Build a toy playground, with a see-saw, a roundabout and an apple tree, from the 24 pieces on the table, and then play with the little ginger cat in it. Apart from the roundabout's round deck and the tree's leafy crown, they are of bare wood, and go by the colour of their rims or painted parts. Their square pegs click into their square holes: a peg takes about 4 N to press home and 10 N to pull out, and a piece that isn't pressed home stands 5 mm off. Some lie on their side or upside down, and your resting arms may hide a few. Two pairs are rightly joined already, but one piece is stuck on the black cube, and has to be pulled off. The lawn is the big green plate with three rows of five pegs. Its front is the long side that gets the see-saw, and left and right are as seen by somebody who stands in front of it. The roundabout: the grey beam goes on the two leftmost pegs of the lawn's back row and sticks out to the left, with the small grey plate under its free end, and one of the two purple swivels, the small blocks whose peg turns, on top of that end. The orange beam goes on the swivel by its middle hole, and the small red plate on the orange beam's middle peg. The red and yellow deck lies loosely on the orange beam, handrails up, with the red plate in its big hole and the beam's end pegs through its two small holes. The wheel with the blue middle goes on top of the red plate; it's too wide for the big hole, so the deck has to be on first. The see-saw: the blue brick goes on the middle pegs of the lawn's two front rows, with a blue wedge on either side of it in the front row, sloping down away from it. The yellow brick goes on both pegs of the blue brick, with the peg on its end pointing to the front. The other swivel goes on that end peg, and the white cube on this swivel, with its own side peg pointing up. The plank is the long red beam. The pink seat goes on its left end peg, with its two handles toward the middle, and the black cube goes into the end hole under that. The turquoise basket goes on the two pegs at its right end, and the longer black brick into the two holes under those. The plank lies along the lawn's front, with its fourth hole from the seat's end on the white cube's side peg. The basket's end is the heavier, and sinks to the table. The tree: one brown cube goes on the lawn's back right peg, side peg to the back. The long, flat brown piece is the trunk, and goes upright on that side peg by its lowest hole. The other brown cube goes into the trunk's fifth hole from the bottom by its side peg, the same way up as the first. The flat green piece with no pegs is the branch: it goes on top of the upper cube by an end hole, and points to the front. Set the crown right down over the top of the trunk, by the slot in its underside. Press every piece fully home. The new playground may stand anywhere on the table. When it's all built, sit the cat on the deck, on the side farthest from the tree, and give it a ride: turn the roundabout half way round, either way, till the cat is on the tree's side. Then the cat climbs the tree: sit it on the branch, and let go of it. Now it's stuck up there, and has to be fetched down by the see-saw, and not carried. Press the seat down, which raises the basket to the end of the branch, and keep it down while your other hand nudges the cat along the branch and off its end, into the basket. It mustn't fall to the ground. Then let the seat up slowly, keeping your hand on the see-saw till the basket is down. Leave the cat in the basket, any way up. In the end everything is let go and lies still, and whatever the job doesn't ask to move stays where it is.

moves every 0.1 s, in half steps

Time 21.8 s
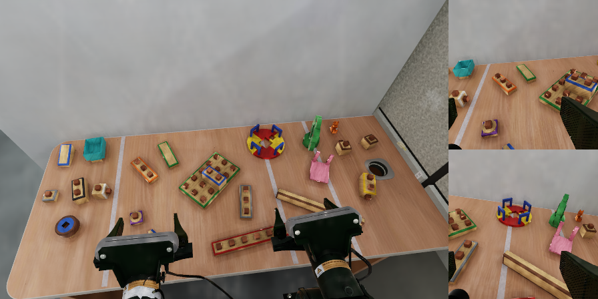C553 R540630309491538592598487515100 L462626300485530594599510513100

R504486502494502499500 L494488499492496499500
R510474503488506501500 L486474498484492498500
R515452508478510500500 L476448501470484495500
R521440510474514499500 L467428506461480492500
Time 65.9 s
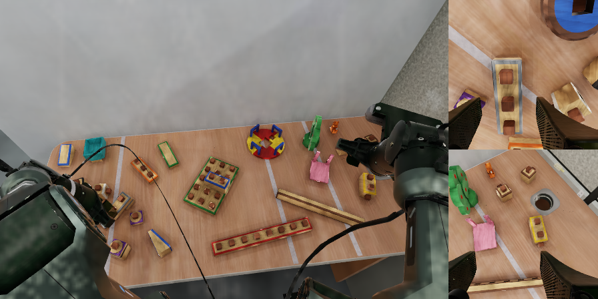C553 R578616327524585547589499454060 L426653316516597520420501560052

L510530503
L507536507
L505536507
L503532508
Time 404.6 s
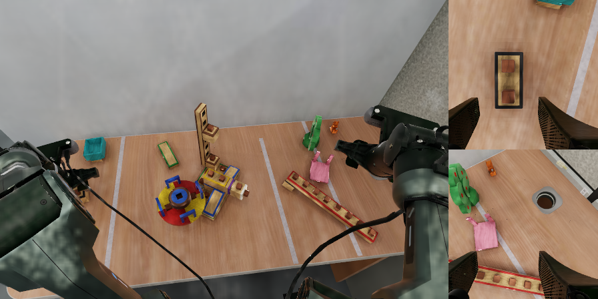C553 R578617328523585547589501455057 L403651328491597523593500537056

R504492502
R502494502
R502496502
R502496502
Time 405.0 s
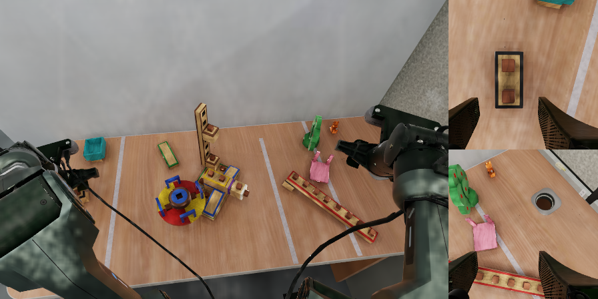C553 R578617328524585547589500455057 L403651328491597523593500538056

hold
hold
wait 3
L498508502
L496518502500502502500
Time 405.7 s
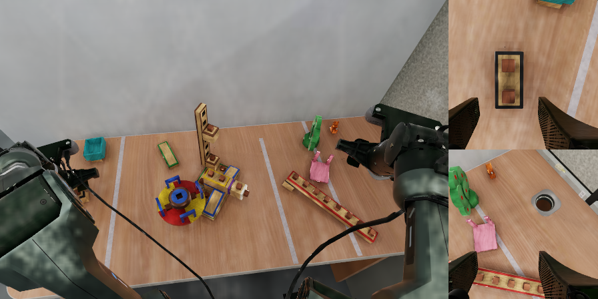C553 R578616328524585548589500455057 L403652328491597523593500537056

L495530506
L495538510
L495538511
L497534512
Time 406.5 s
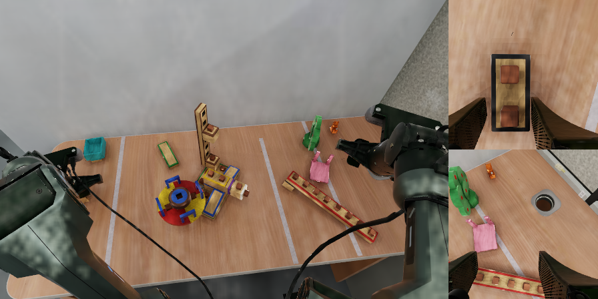C553 R578616328524585548589500455057 L402660329491597523593500537037

L504500504502502500460
L502500502500502500470
L502500502500500500470
L502500502500500500470
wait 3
L502484502
L502466502
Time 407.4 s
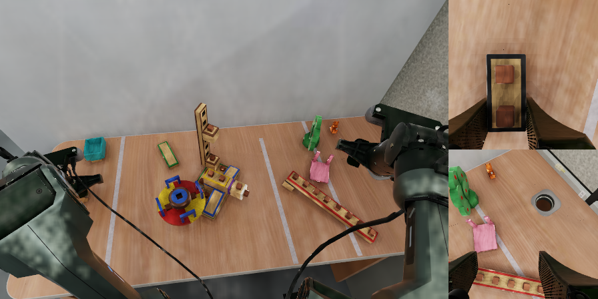C553 R578616328524585548589500455057 L402660329491597523593500537031

L519442510502504502490
L532418520504506504490
L565400535507512509490
L594392544507518511490
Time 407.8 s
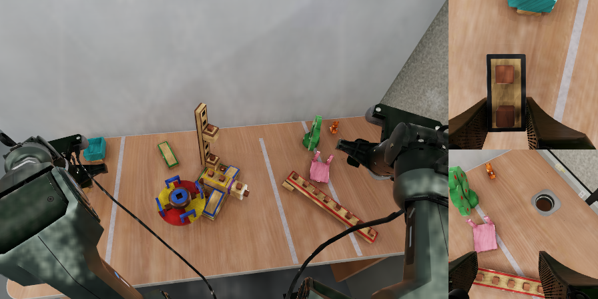C553 R578616328524585548589500455057 L409649334491596526595501532031

L616392541509520511490
L629396530509522509490
L633402513509520509490
L635402503511520509490
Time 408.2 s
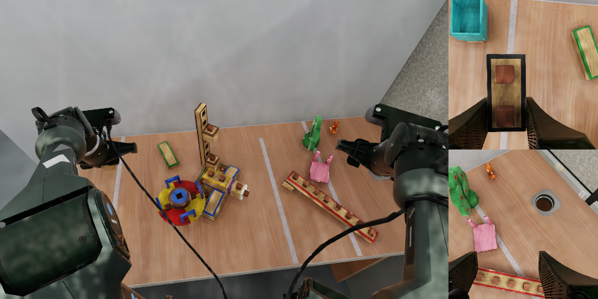C553 R578616328524585548589500455057 L431632340490594533598504519031

L634404488513520507490
L631406478513520507490
L629408462515518506490
L628410450518518504490
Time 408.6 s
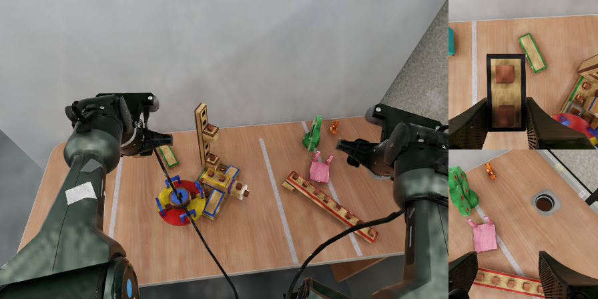C553 R578616328524585548589500455057 L451619339491591541599506508031

L622414433520520502490
L617416422520520498490
L622426433517522496490
L630436448515524494490
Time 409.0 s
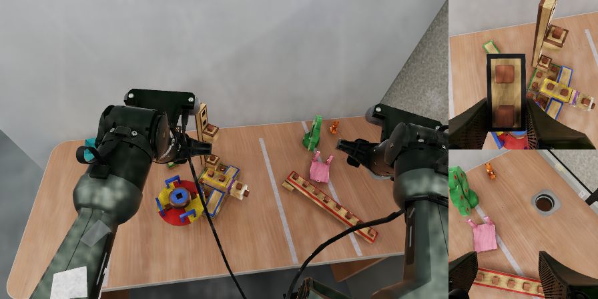C553 R578616328524585548589500455057 L477605327500586551600504493031

L631470500503522492490
L628492544497518494490
L620524579488514497490
L612550595484510500490
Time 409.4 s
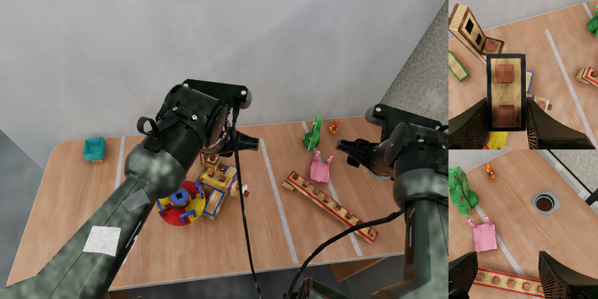C553 R578616328524585548589500455057 L498606333508588546598501481031

L606568596486508502490
L605578592486508502490
L604590580486508502490
L603598572486508502490
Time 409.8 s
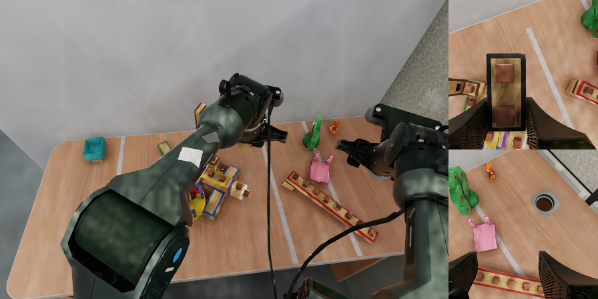C553 R578616328524585548589500455057 L515622347507593535597502475031

L600606557486508500490
L599612549488506501490
L588608538490504501490
L577600531492504501490
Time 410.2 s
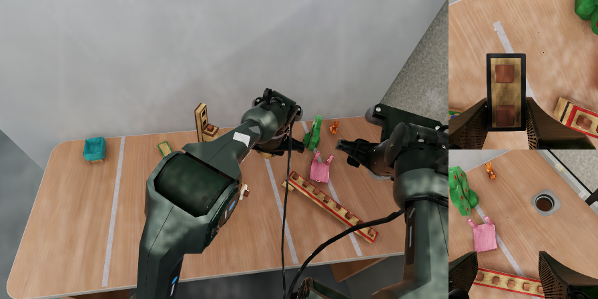C553 R578616328524585548589500455057 L530644353506596526595502470031

L556582522494502499490
L542568517
L527550513500500496490
L517536512
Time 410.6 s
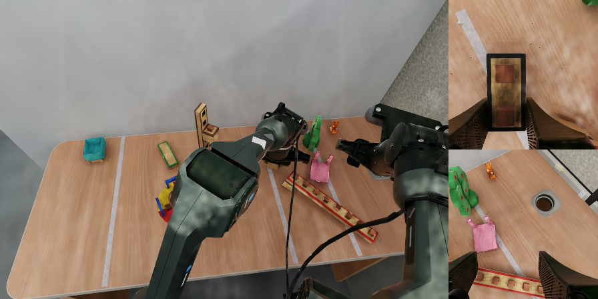C553 R578616328524585548589500455057 L536657354506597522595501469031

L509520511
L505510509
L502506504
L502504504
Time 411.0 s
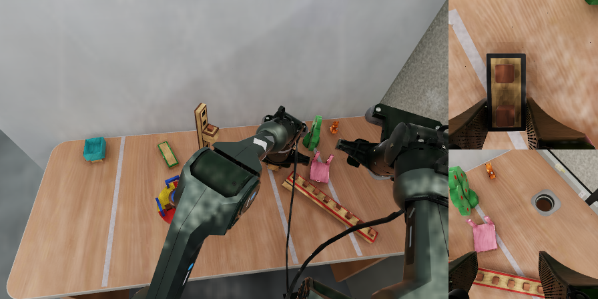C553 R578616328524585548589500455057 L537660355507597523595501469031

L500502504
L500502504
L500502504
L500502504
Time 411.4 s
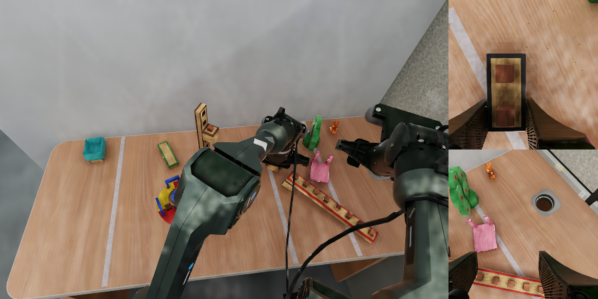C553 R578616328524585548589500455057 L537661355507597523595501468031

hold
hold
hold
hold
R500506498500508504500 L498500502500498500520
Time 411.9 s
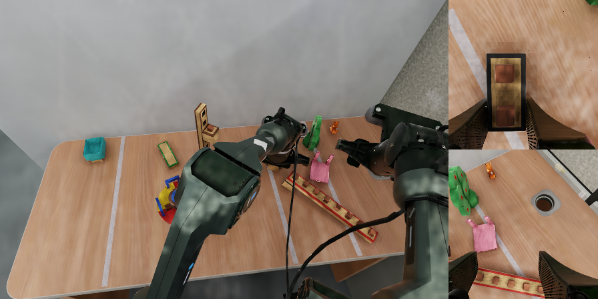C553 R578616328524585548589500455057 L537661355507597523595500469032

R500512498499514510500 L498500502500498500520
R500524496496530518500 L496486496500500502516
R501534492495540526500 L497470494
R502546486492558533500 L494440485
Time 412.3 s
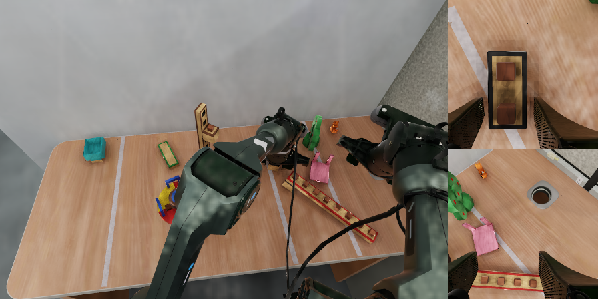C553 R579619328523587544580508441057 L537660355507597523595501470048

R500556482490568539500 L490412479
R498560478489578541500 L465384472504498498505
R497560474488582539500 L439370467506496497505
R497558472486586537500 L412376456506492497507
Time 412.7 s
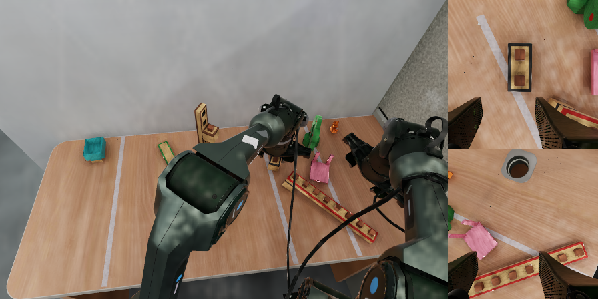C553 R579628325520593531546519413057 L531643350507596525596500471052

R498558468484586532500 L395386450504488496505
R498556468483588528500 L386400439504488496507
R498554466483588526500 L385408431506488497506
R496552461482590520500 L386420419506488497500
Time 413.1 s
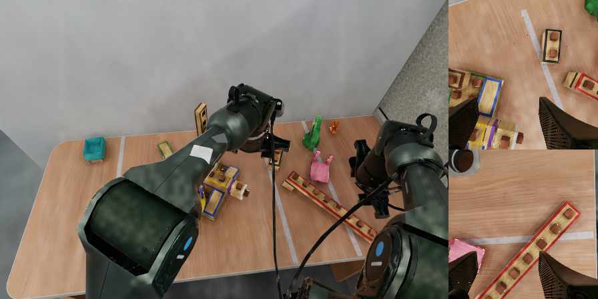C553 R578636322515598515498516401057 L513626341508595530598499479058

R494550459480590518500 L389430411508486497500
R494548459478584514500 L385446407508484497500
R492548459479576512500 L381458407508480497500
R494544463481564508500 L370472419510474497500
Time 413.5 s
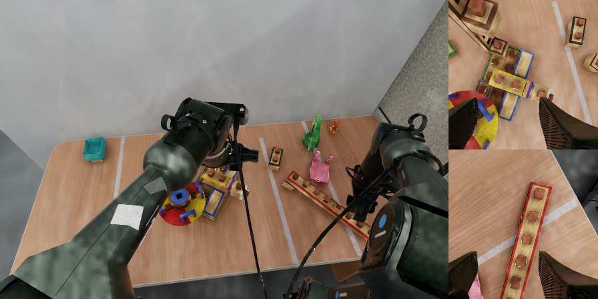C553 R578643318512599502454507412057 L494617327506593536599497490058

R494544465481554506500 L362480433512468499500
R495544469483536504500 L353488460514462502500
R495548471487520505500 L349492482514458502500
R497540475490508503500 L349494502516456504500
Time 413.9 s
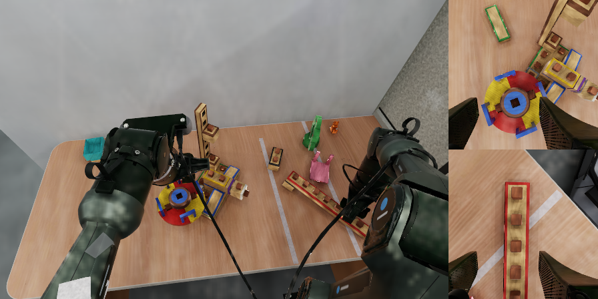C553 R578649315509599494438502422057 L469616320496591541599497514058

R498532482494504501500 L350494512515456506500
R498520486494502501500 L362494507515460508500
R496514483494502501500 L371496500511464507500
R496510483494502501500 L396500493507472507500
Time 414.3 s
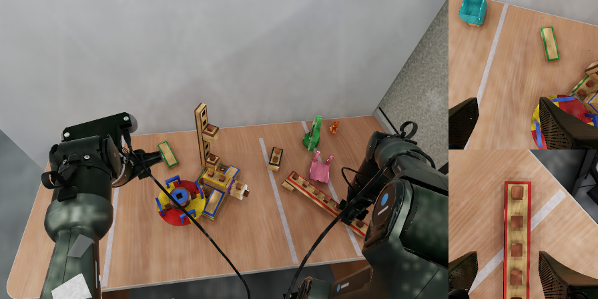C553 R578651315510599495437502422057 L446616321482587546592499538058

R496510483494502501500 L413500490505476507500
R496510483494502501500 L437500491506482505500
R496510483494502501500 L451500493504488504500
R495508487494502501500 L468500495502492502500
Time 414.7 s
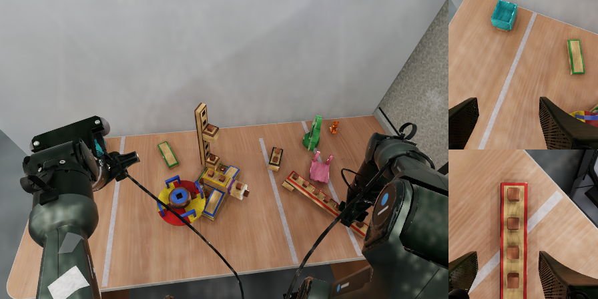C553 R578651314509599494437501422057 L435616319475586545588500548058

R497506492 L478500496
R499502494 L490498499
R498502496 L494498501
L498498504
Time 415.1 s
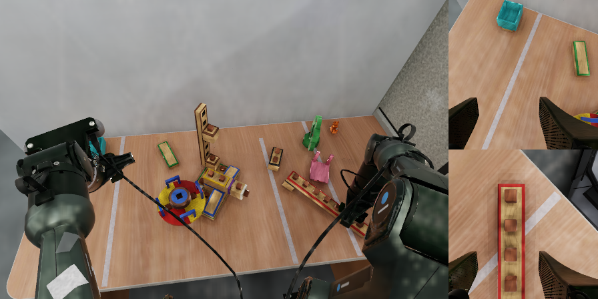C553 R578652314509599493437500423057 L434616318475586545587500549058

L498498504
L498498504
L498496504
L498496502
L500496502
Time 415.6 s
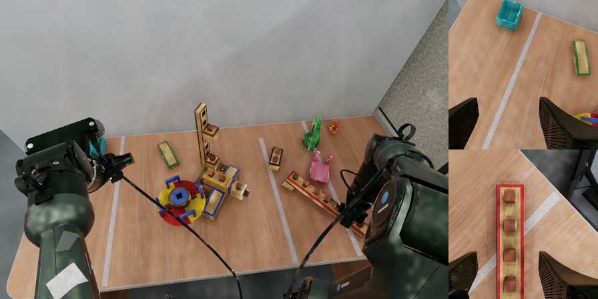C553 R578652314509599492436500423057 L434616318475586545587500549058

L500496502
L500496502
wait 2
R500510498
R502520498
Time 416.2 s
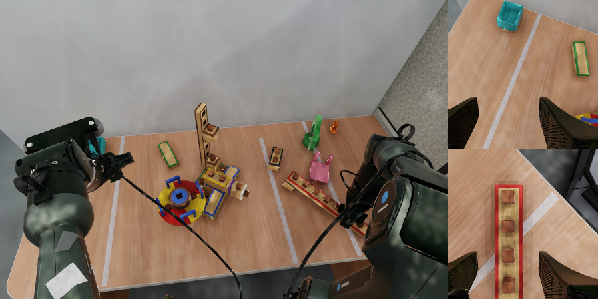C553 R578653313509599491437498423057 L433616319475586545587500549058

R504532498
R508540503
R510540505
R509536507506500499500
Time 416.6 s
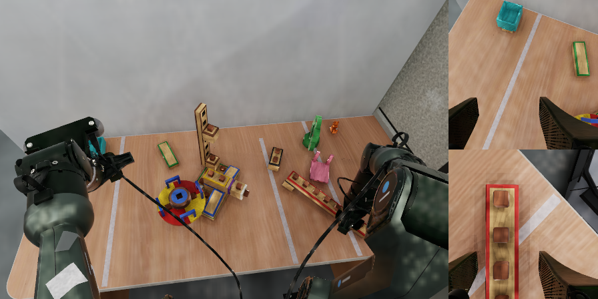C553 R578659312508599490437497422057 L433616319475586545587500549058

R507524507506500499500
R507516507
R505508507504500496460
R505504507504500496460
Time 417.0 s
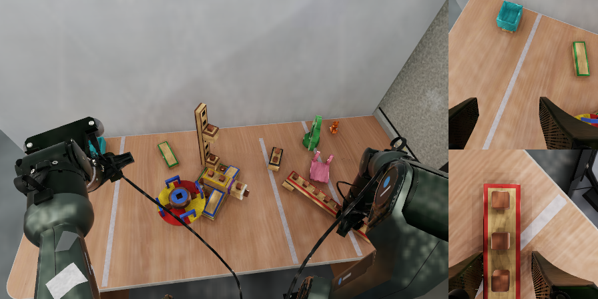C553 R579661312508599491437498423037 L433616319475586545587500549058

R503502506504500498460
R501502506504500498469
R503502506504500498470
R503502506504500498470
R501502506
R502502504
R502502504
R502502504
R502502504
R502502504
R502502504
R502502504
R502502504
R502502504
R502502504
R502486502
R500470502
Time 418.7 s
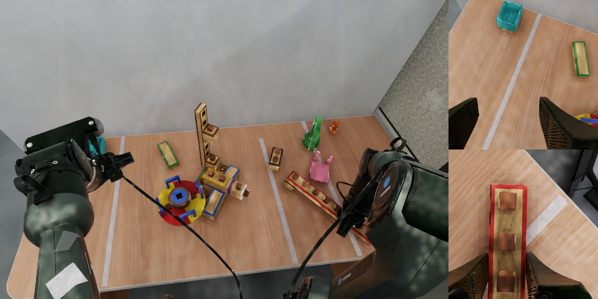C553 R579661312509599491437499423031 L433616319475586545587500549058

R493442507502486498490
R485416512502474498490
R469398523507448495490
R454390531511428493490
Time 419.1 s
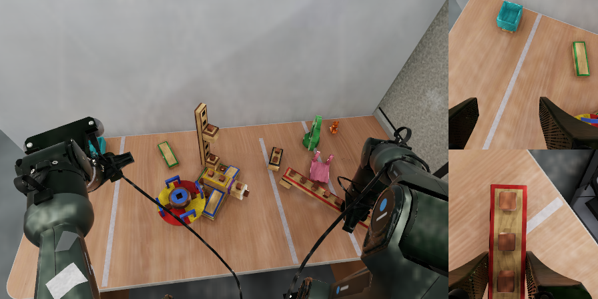C553 R576650314513599496451502413031 L433616319475586545587500549058

R442398532511414493490
R436408529509410493490
R435426525505408492490
R435440523503408494490
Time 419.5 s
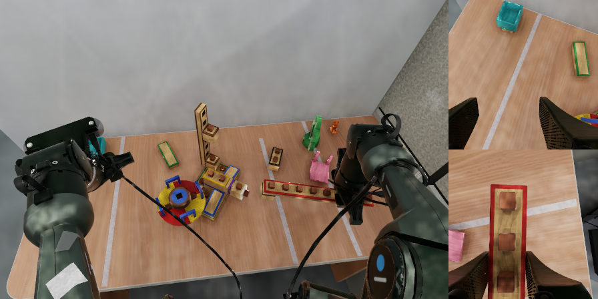C553 R567638318516598507499507400031 L433616319475586545587500549058

R435454525501408494490
R435464527499408494490
R434478535499408492490
R433488543501408492490
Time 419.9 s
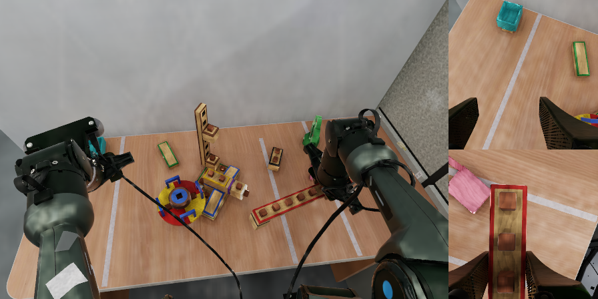C553 R556635321514598512549504413031 L433616319475586545587500549058

R433506565503408490490
R432520585505408489490
R433534597507414489490
R433542597509420491490
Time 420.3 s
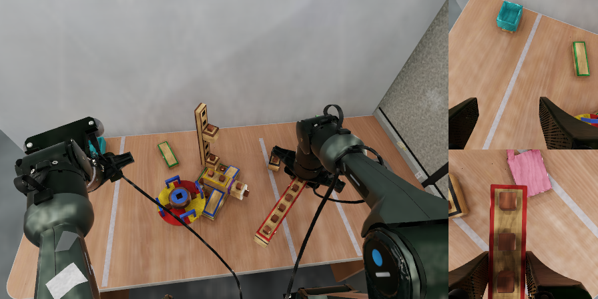C553 R546641332511598518584500446031 L433616319475586545587500549058

R439542580511436493490
R443538564511450495490
R453528543508470497490
R463524526506482499490
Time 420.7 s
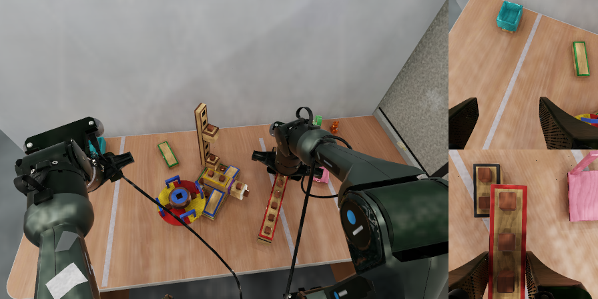C553 R537649340508597524595499469031 L433616319475586545587500549058

R474514515504492498490
R483508508
R489502505
R493498505
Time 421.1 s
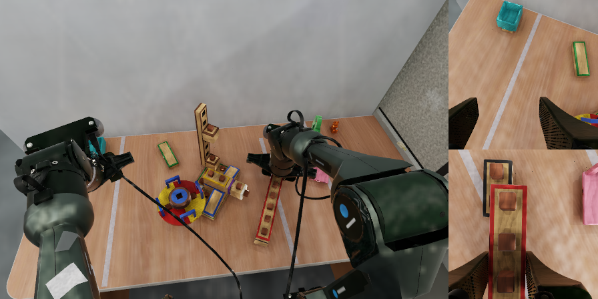C553 R535652341508597524596499471031 L433616319475586545587500549058

R495494506
R495494506
R495494506
R495494506
R497494506
R497494506
R497494506
R499494506
R500496504
